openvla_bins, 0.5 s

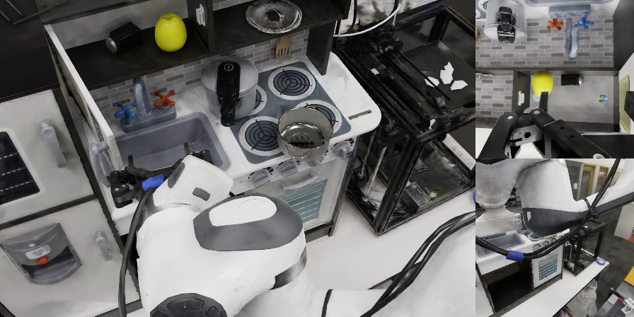R -119 -6 759, -23 -46 86, -97 22 -14, 79. Camera 1399, 0 -60 -80

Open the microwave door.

122 132 125 128 131 129 229
